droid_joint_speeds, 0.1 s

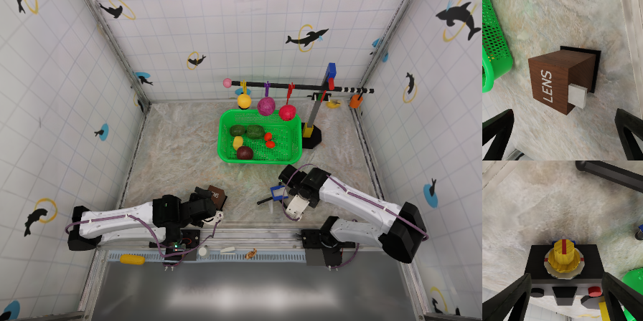R joints 49 63 45 -68 19 -98, 151 -217 98, 28 -18 -94, 56 83 0, 60. L joints -79 43 37 -63 -28 39, 109 168 123, 53 -22 -82, -76 31 -58, 88. Camera -177 1 945, 50 4 -87, 1 -100 -4

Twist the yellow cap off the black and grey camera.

[0.00, 0.00, 0.00, 0.00, 0.00, 0.00, 0.37, 0.00, 0.00, 0.00, 0.00, 0.00, 0.00, 0.08]
